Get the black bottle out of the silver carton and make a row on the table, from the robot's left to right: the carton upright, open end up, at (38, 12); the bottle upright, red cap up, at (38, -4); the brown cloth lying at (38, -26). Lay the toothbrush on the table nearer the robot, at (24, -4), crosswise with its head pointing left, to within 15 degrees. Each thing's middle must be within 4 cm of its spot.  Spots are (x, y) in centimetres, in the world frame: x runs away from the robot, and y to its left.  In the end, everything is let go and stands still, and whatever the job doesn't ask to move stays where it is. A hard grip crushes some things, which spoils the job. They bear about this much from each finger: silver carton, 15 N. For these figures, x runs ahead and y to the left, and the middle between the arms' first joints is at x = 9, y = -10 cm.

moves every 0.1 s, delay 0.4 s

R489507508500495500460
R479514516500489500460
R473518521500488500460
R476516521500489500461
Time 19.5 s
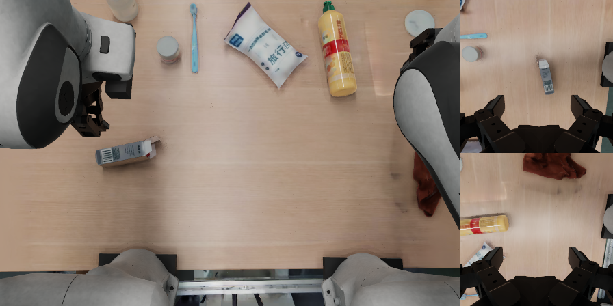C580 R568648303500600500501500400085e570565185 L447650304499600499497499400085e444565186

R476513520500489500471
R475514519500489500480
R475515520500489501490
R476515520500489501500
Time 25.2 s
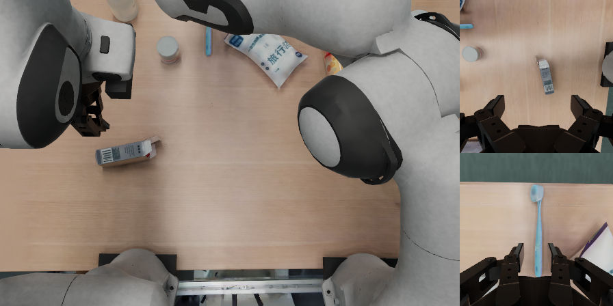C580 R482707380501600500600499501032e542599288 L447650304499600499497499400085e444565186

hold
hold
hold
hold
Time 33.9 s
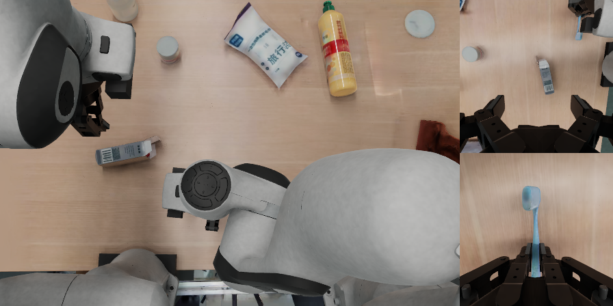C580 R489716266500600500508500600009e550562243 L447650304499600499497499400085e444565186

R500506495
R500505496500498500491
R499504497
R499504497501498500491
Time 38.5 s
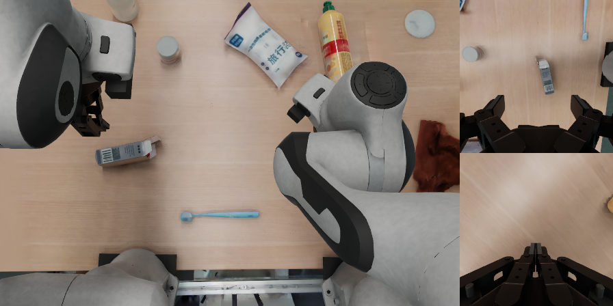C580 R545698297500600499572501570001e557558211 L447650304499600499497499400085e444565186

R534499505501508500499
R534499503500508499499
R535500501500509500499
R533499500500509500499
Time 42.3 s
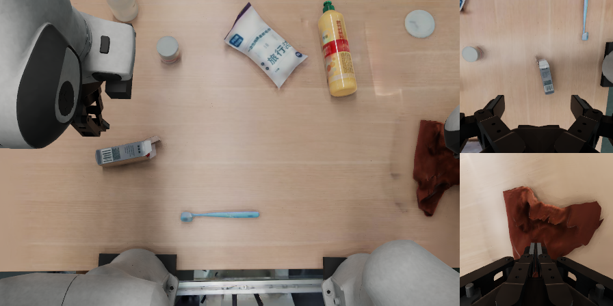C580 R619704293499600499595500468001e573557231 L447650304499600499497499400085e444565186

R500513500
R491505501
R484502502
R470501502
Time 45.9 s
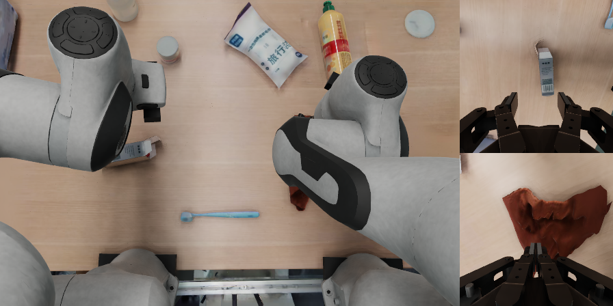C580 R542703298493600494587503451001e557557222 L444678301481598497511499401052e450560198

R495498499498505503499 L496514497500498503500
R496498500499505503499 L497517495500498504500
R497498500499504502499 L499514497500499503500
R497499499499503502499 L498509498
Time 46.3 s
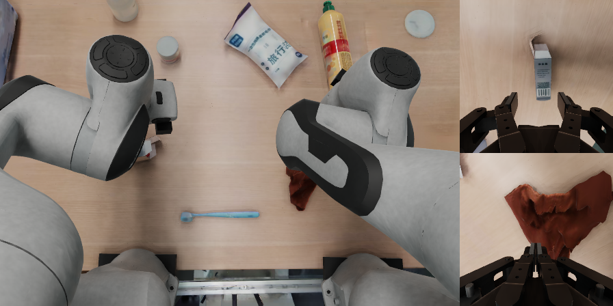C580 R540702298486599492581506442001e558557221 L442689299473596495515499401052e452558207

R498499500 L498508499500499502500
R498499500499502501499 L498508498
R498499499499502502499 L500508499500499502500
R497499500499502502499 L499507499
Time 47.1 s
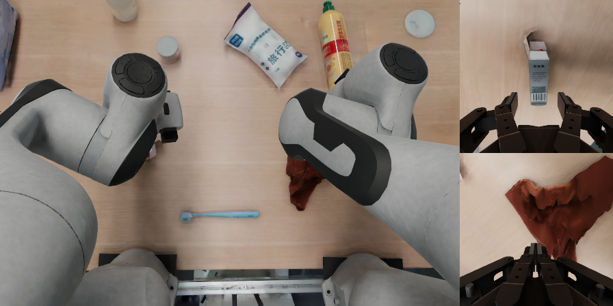C580 R538700298481598490575508434001e559557221 L441697296467594493519500402052e454557215

hold
hold
R496498500498506503499 L494514499
R493496501496511506499 L489527497
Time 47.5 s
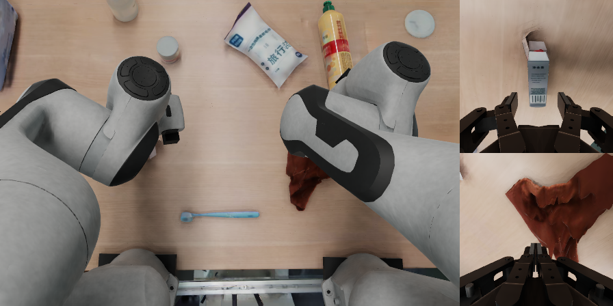C580 R538700298479597489574508433001e559557222 L441699296466594493520500402052e454557218

R494495502497509506499 L490527497
R494495502497510506499 L492520499
R493496500496511506499 L493515501
R494496500497508505499 L495516499
R495496501498507504499 L496514500
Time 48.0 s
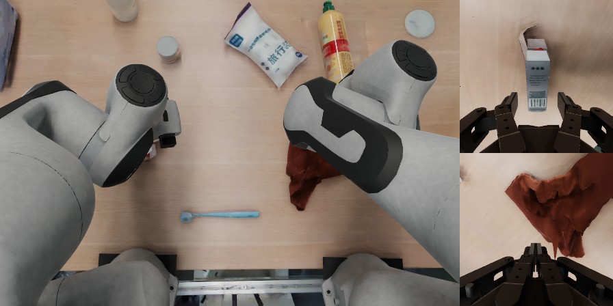C580 R536699298473596488567510426001e559557222 L438706294467594492520499402052e453557225

R495497501498508504499 L495509502
R496497501498507504499 L496509500
R497497500498505503499 L497509500
R497497500498504503499 L497507501
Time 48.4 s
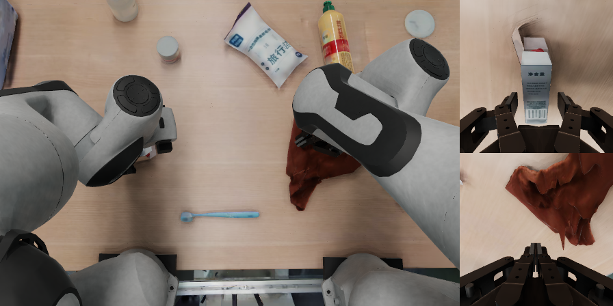C580 R534698298464593488555510417001e560557222 L435713294467594493520499402052e448557236

R498498501499503502499 L498504500
R497497501498505503499 L499504500
R495496501497509505499 L498505500
R494495501497510506499 L497507500
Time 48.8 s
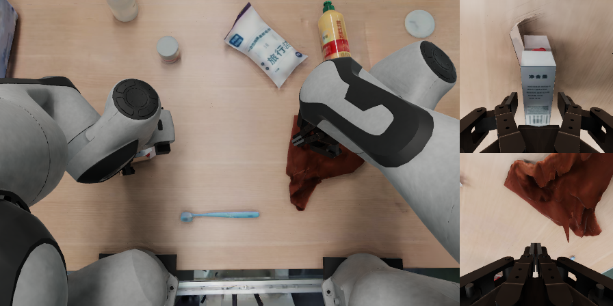C580 R532697298458590488547510412001e560557222 L434716294466594493520500402052e445558242

R497497500498505503499 L498504500500500499481
L499500501500500500481
L500499500500500500484
L500499499500500500493
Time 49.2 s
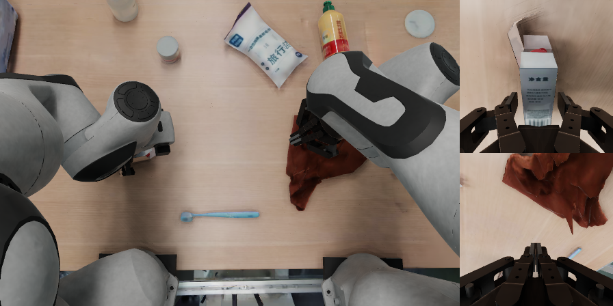C580 R530696298452587489537509408001e561557222 L433718294466594493520500402052e443559244

hold
hold
hold
hold
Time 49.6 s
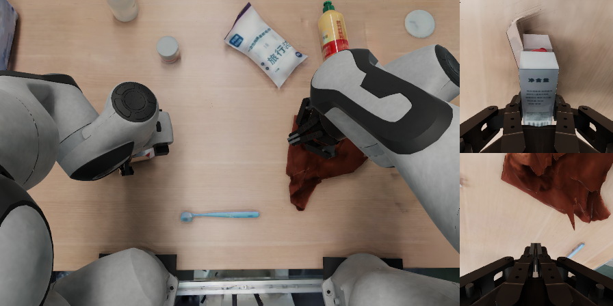C580 R530695298450586490534509406001e561557222 L433719294467594493520500402033e442559246

hold
hold
R487500499498505506499 L501489501
R474499497496510512499 L502479501
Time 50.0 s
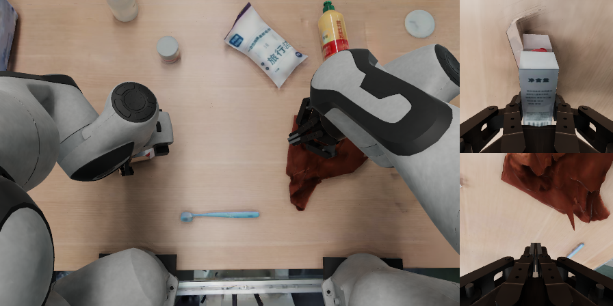C580 R530695298451586490534508407001e561557222 L433719294467594493520500402033e443559245

R469500497496510515499 L512473503500503501500
R473500497496509513499 L523476503500505501500
R482500499498507509499 L521486503
R483500500499506508499 L519486504499502500500
R480500499497507510499 L522486505499504500500
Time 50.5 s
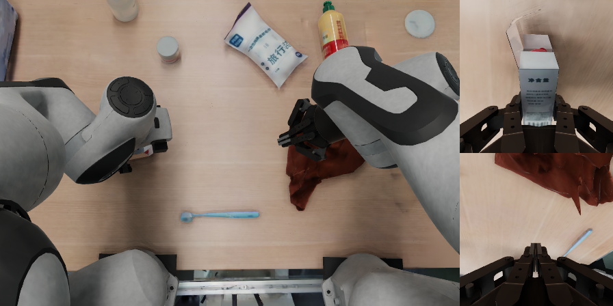C580 R523695297441580490525507403001e561557224 L434713295467594494519500402033e447558238

R480500498497507510499 L526484507500504500500
R481502500498507509499 L527487504500504501500
R477501500498507509499 L529491503499505500500
R480503498498505508499 L527493503499504501500
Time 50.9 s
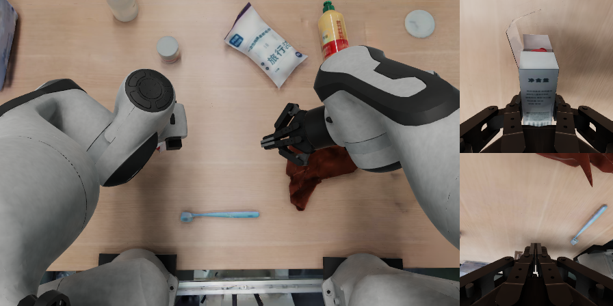C580 R514694296429570494513505401001e562557227 L443706297467594496513500401033e453557227

R482505500499503506499 L525494501499504501500
R483504503500503505499 L522497501500504500500
R483506503500502504499 L523498500500504500500
R488506502500502502499 L517499500
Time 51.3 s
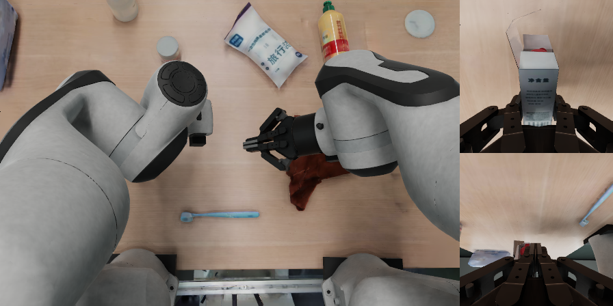C580 R505694294420559498503501400001e562557233 L455701299466594499506500400033e455557222

R490505503500501502499 L508500501
R489505502
R490506502
R493505502500501501499
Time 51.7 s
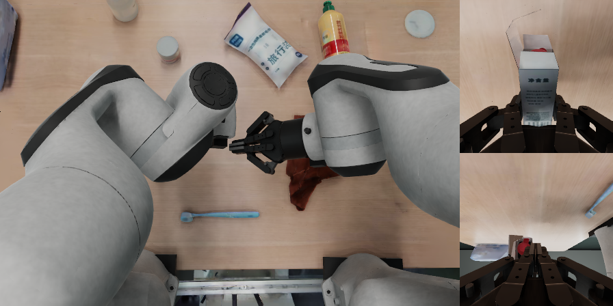C580 R499696294416553499500500400001e562559239 L464699300466594501499501400033e456557221

R493504502
R493504502
R493505502501500501499
R494505501
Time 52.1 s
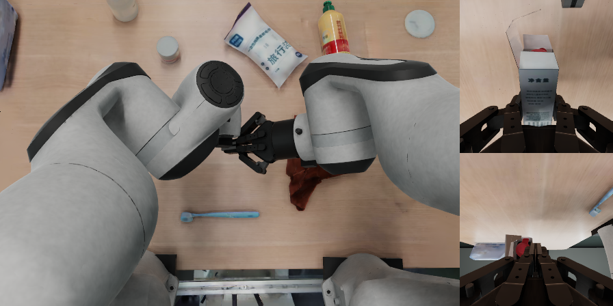C580 R495697294415552499500499400001e562560243 L466699300466594501499500400033e456557222

R497504501
R499501502
hold
hold
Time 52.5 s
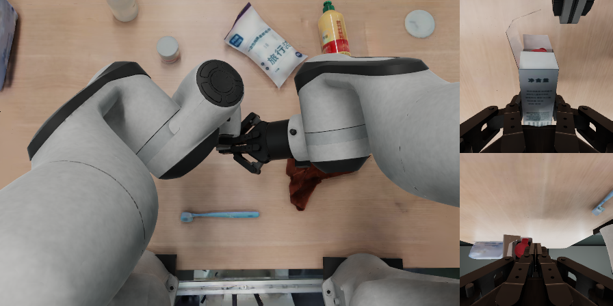C580 R492698294414550500500499400001e562561246 L466699300466594500500500400033e456557223

hold
hold
hold
hold
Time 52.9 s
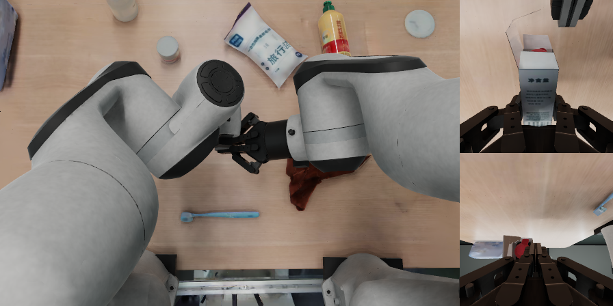C580 R491699295413550500500500400001e562561248 L466699300466594500500500400033e456557223

R500501511
R500501523
R499501530
R500502528
R504500522
R508499520
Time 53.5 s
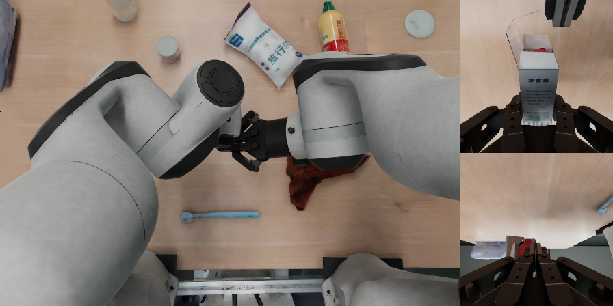C580 R491699297414550501499500400001e562561249 L466699300466594500500500400033e456557223

R523496510
R532494499 L500500500500501501500
R530493493499500499499 L500501500
R529493493499500497499 L502503499500500506500
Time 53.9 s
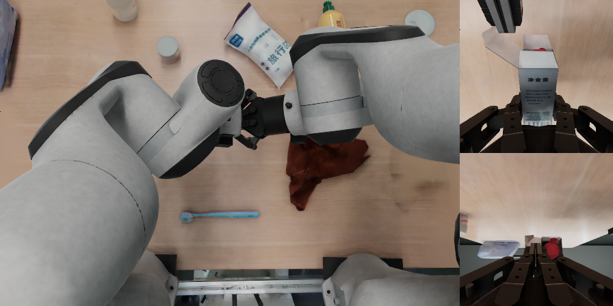C580 R491698308414550500500500400001e564563255 L466699300466594500500500400033e456557223

R529494494499499496499 L503505500500500510500
R536495493500499496499 L505505502500500512500
R537495493500499497499 L505505502501500511500
R534495492499499496499 L503505501501500512500
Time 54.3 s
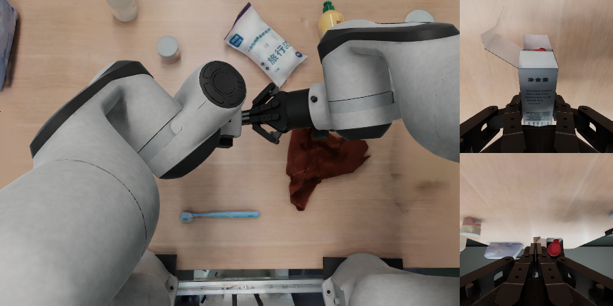C580 R503696310414552501499500400001e566562251 L466700300464593500499500400033e456557224

R534494493499500496499 L505505500501500513500
R535494492499500496499 L505504502500500513500
R535495491499499496499 L505503503501500512500
R534495492499499496499 L505502501501500512500
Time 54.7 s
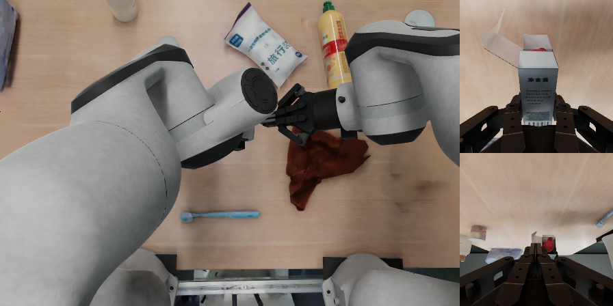C580 R517695308418557501499500400001e568559243 L467702300449586500499500400033e457558234

R534494493500500496499 L506501500501501512500
R535495492500499496499 L507500501500500512500
R535495492499499496499 L506500502501500512500
R520497495 L507500502501500515500
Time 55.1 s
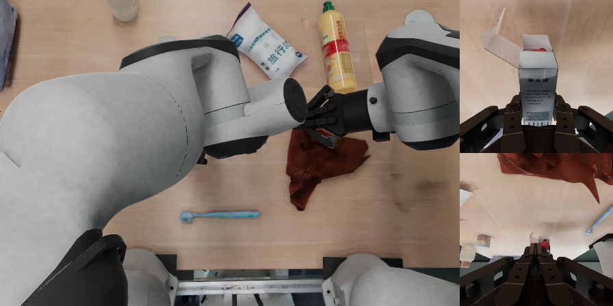C580 R531693306422563500499500400001e568558236 L468704300435576500500500400033e457561249

R505499498 L508499501501501517500
R496501498 L508500501500500512500
L505499502500500506500
L499498502
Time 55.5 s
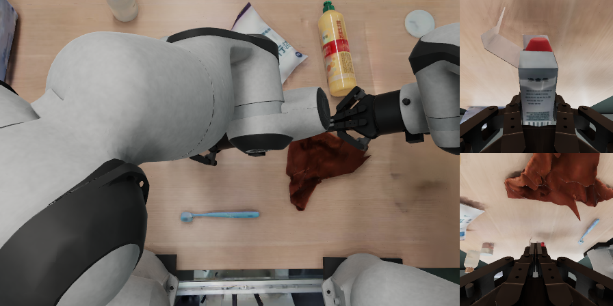C580 R545691304426567501499500400001e569557231 L470704300422563500500500400033e459567262

hold
L493498500
L484497501500500498500
L474498501500501495500
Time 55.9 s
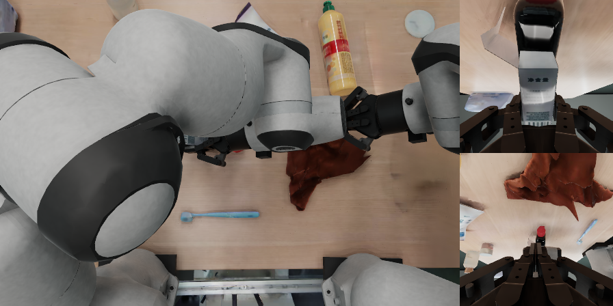C580 R545690304426567500500500400001e569557231 L473704300414551500500500400033e464574271

L471499501500501493500
L471503500500501492500
L474506501500501490500
L474507501500501488500
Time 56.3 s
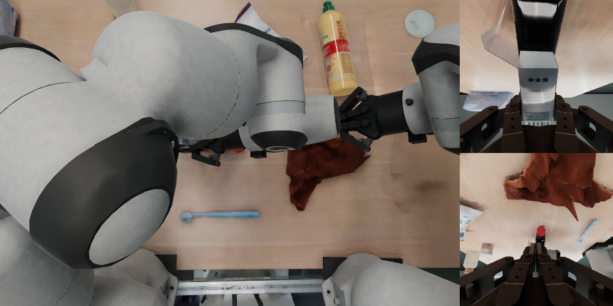C580 R545691304426567500500499400001e569557231 L469703300415552500500499400033e462572268

L474507500500501487500
L476507500500501486500
L479507500499501486500
L487503500499501491500
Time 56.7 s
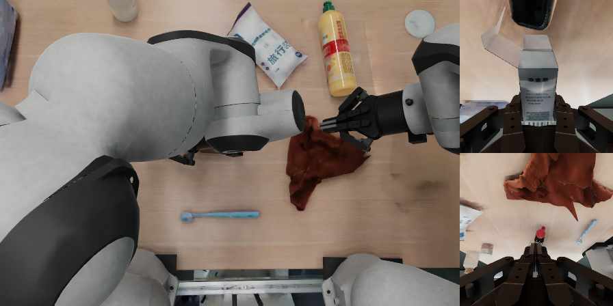C580 R545691304426567500500499400001e569557231 L457705300422563500500500400033e456565258

L490502501500500493500
L492502501500501492500
L488503500500501491500
L490501499500500495500
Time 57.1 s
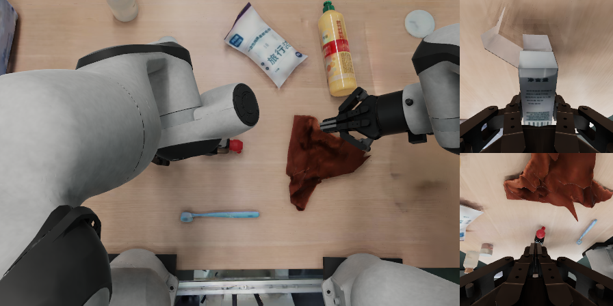C580 R545691304426567500500499400001e569557231 L448708300436577500500500400033e453560246

L496501499500501496500
L496500500500501495500
L492500500500500494500
L492500499500500494500
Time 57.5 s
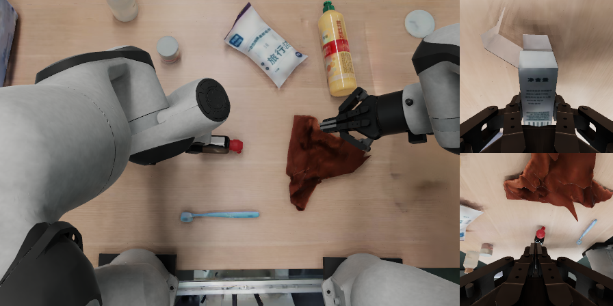C580 R545691304426567500500499400001e569557231 L444709300445583500500500400033e451559242

L495501500500501494500
L496501499500501496500
L498500499
hold
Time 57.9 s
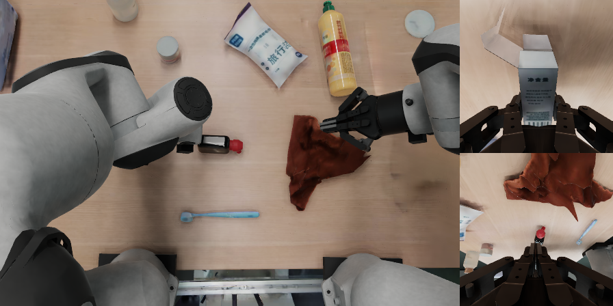C580 R545691304426567500500499400001e569557231 L441710300451587500500500400033e450558239

hold
hold
hold
L502498499499500493500
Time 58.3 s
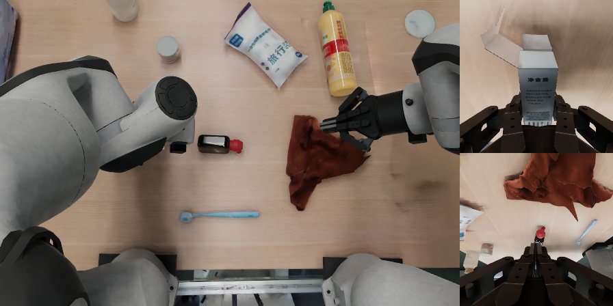C580 R545691304426567500500499400001e569557231 L440710300455589500499500400033e450558238

L504497498499500485500
L503496497499500481500
L502496496499500482500
L506497497499500482500
L506497498499500482500
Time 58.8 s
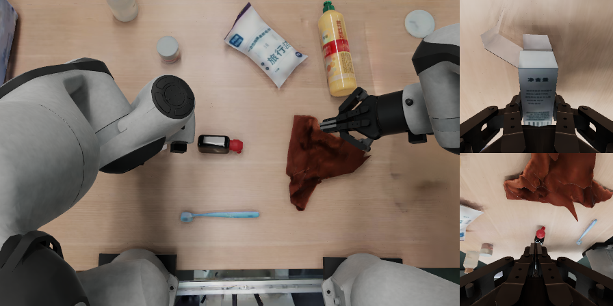C580 R545691304426567500500499400001e569557231 L441710300461592500499500400033e450557236

L506498497499500481500
L506498498499501481500
R498500500 L506498499500501481500
R495501500 L506498498500500481500
